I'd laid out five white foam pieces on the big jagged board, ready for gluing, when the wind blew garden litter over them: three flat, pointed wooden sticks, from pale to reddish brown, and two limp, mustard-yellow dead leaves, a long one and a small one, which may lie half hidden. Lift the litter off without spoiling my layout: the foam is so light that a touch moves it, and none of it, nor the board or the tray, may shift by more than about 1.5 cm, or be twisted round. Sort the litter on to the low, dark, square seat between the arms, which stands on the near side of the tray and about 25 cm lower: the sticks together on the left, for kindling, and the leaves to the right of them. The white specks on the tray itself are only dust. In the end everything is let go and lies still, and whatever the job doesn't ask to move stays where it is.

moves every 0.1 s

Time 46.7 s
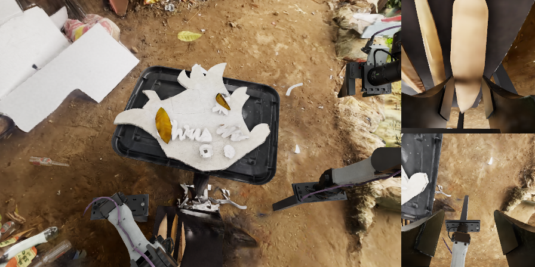C565 R639654364495589545600502506087 L467791240497598480400497499046

L498501500
hold
hold
hold
hold
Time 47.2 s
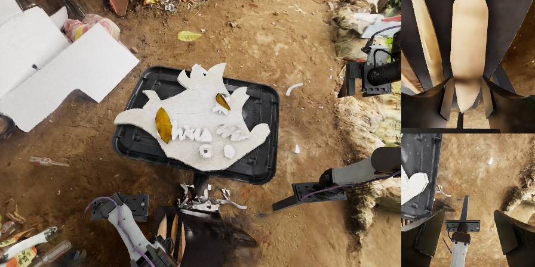C565 R639654364495589545600502506087 L467792240497598479400496499046

L500500500500500500514
L501499500500500500512
L501498500500500499509
L500496500
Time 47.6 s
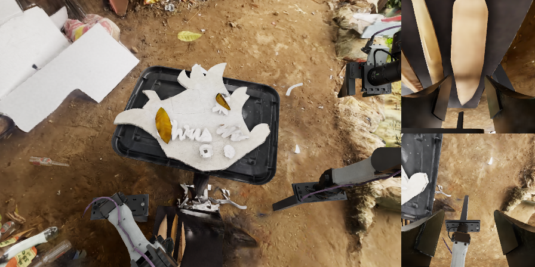C565 R639654364495589545600502506087 L467792240497598479400496499058

L501488499498500498500
L502480498497500497500
L504462499498498498500
L509447496497497497500
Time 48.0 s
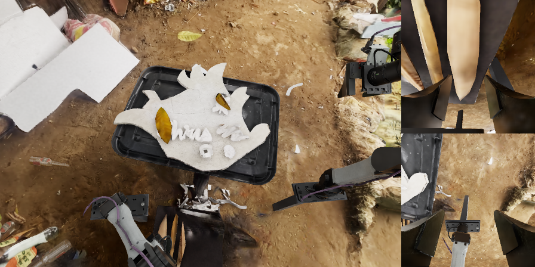C565 R639654364495589545600502506087 L466786241498598478400498499058

L517432498497491497500
L515425511500486499500
L513424527503478503500
L511426536505474506500
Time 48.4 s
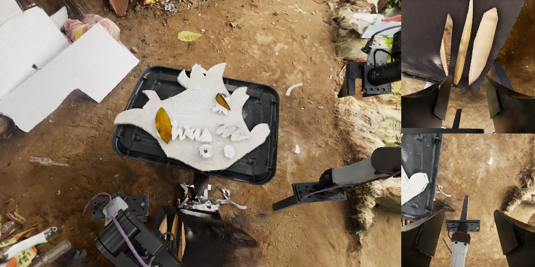C565 R639654364495589545600502506087 L476762239509595471401505485058

L507428542507472508507
L504429543507472510507
L505427541507471510507
L506426541506470509500
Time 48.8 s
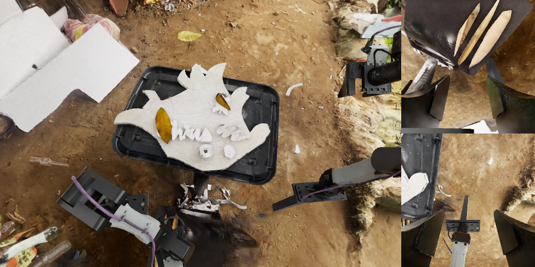C565 R639654364495589545600502506087 L484739247516595473410502457066

L502430544506468509500
L498434548506466510500
L494442551506464510500
L492447551505464509500
